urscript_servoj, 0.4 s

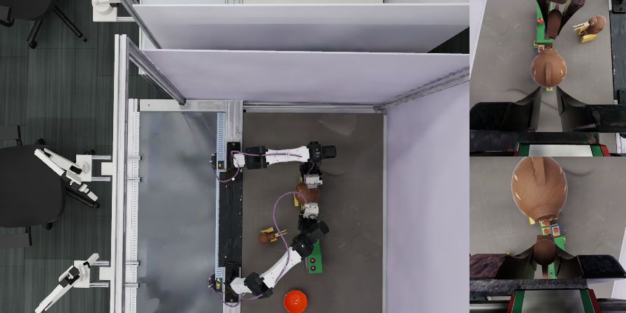R joints 42 117 109 -50 -18 -39, 352 47 149, 14 56 -82, 99 -10 10, 29. L joints 5 105 95 -82 57 92, 352 219 188, 6 -84 -54, -100 -8 0, 30. Camera 56 289 2009, -3 2 -100, 100 1 -3
servoj([0.7387, 2.0487, 1.9040, -0.8796, -0.3073, -0.6822]) # right
rq_move(170) # right
servoj([0.0949, 1.8298, 1.6632, -1.4238, 0.9957, 1.6122]) # left
rq_move(168) # left

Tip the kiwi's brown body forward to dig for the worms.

servoj([0.7268, 2.0824, 1.9433, -0.8858, -0.3584, -0.6642]) # right
rq_move(255) # right
servoj([0.0976, 1.8147, 1.6565, -1.4200, 0.9706, 1.6003]) # left
